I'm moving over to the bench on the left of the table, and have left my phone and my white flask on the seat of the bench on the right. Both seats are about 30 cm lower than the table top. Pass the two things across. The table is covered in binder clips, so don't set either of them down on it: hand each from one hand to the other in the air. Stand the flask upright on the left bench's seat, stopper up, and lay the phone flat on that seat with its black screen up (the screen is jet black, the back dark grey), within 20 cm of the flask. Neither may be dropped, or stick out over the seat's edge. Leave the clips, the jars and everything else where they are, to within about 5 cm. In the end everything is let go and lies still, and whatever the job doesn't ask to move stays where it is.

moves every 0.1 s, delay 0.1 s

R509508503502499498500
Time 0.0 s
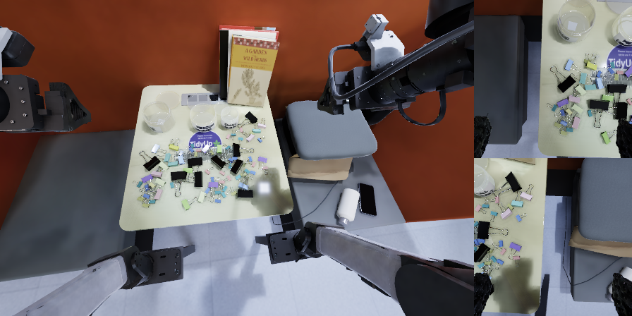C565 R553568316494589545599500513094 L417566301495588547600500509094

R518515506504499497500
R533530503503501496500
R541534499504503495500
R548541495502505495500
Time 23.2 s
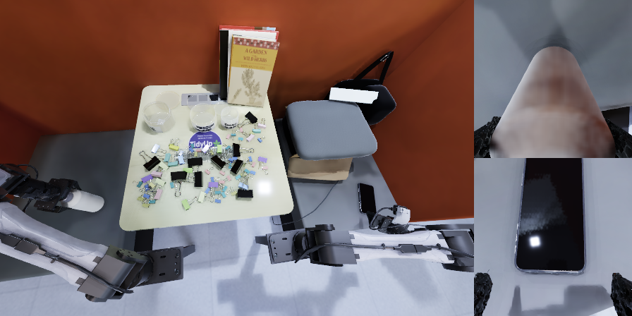C565 R673699271515577562597500476093 L340681287502600499516501599072

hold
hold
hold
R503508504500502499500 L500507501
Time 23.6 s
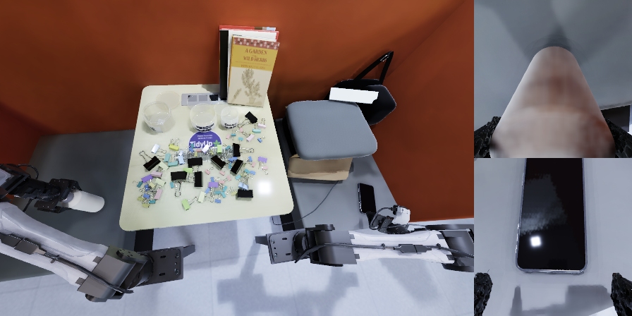C565 R672699271515577562597501476093 L341681287502600498516501599072

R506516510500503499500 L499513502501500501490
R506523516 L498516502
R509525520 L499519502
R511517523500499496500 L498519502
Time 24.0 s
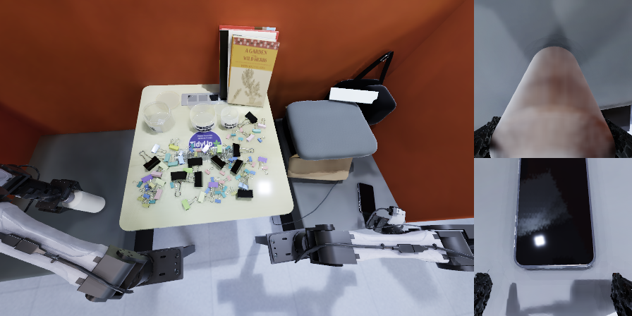C565 R671705271514578561596505472093 L341682287503600498516501599072

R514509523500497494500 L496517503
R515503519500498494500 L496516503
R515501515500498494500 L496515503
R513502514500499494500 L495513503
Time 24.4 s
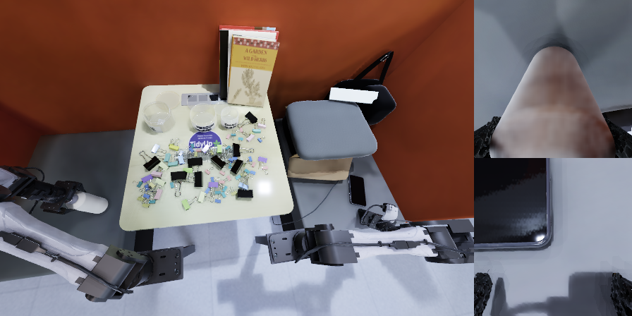C565 R672710275514578561596505472093 L342686286503600498516502599072

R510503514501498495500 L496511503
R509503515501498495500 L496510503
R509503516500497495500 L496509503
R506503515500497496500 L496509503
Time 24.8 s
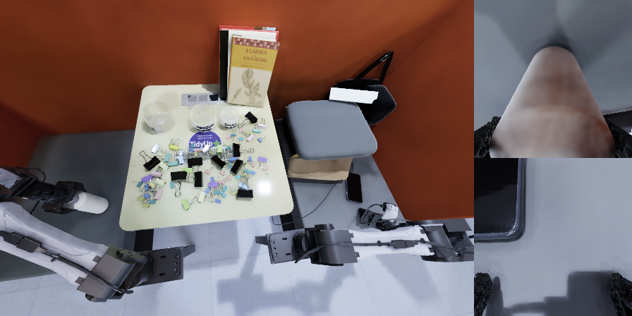C565 R674711276515577561596504472093 L342686286503600498516501599072

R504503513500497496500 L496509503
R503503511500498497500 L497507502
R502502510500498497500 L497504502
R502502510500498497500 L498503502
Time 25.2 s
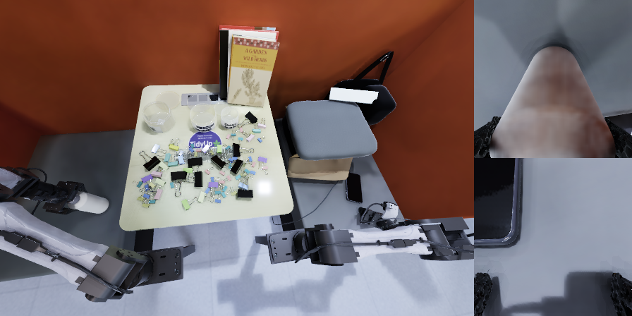C565 R674711277515577562596503472093 L342688287503600498516501599072

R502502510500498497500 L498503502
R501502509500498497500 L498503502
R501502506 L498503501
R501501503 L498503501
